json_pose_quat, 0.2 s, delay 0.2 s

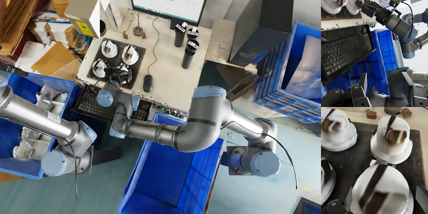R 520 244 65, 77 -5 -64, -6 -100 1, 88. L 414 668 258, -26 -88 -39, -34 -30 89, 50. Camera 70 2 979, 24 0 -97, 1 -100 0
{"right": {"position": [0.520, 0.244, 0.065], "rotation": [0.018, 0.904, -0.023, 0.426], "gripper": 0.088}, "left": {"position": [0.414, 0.668, 0.258], "rotation": [0.551, 0.806, -0.217, -0.011], "gripper": 0.050}}

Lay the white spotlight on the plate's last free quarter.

{"right": {"position": [0.464, 0.244, 0.120], "rotation": [0.017, 0.904, -0.022, 0.426]}, "left": {"position": [0.414, 0.667, 0.258], "rotation": [0.550, 0.806, -0.217, -0.011]}}
